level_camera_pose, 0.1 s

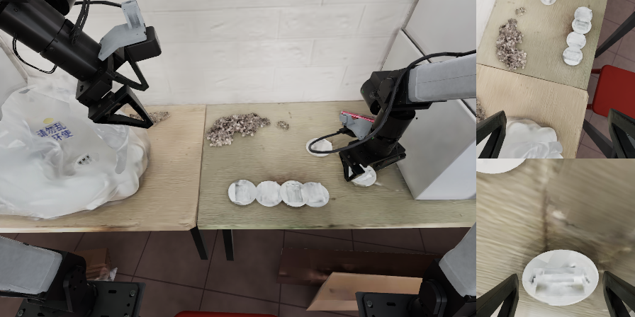R 288 529 381, -1 100 0, 93 1 36, 80. L -162 287 352, 52 84 14, 28 -1 -96, 97. Camera 552, -1 78 62, 100 2 0
R572632345499600500593501536080 L459572338552584514528499404097

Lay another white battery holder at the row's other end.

R572633345499600499593501536081 L459572338552584514528499404098
